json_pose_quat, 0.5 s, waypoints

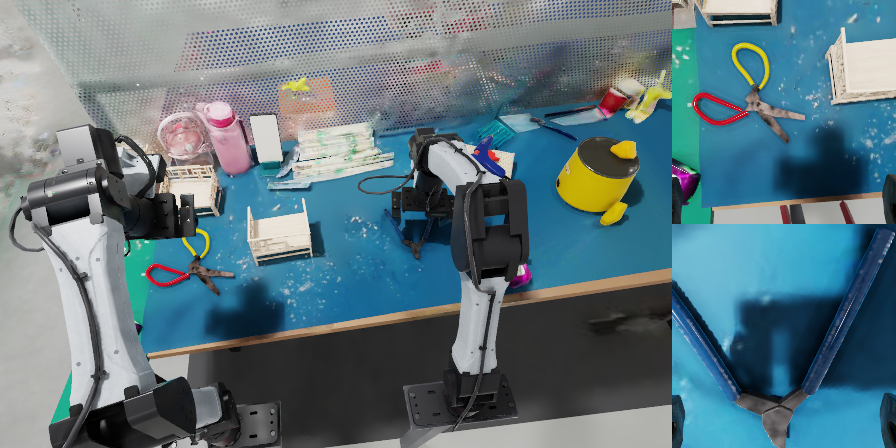R 397 -229 57, 1 0 -100, -16 -99 0, 98. L 280 272 304, 48 -2 -87, -2 -100 1, 98. Camera -127 9 847, 56 -4 -83, -10 -99 -2
{"right": {"position": [0.397, -0.229, 0.057], "rotation": [0.000, -0.997, 0.080, -0.004], "gripper": 0.098}, "left": {"position": [0.280, 0.272, 0.304], "rotation": [0.008, 0.968, -0.007, 0.250], "gripper": 0.098}}

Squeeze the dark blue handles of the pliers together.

{"right": {"position": [0.394, -0.227, 0.049], "rotation": [0.000, -0.996, 0.086, 0.007]}}
